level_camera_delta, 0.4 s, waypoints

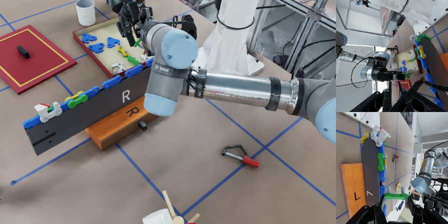R -60 631 858, 41 54 -73, 35 -84 -42, 64. L -41 552 808, -31 42 85, 15 91 -39, 19. Camera 904, 5 75 66, 100 -7 0

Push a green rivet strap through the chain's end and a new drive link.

R497523504526523465460 L500500500500500500499
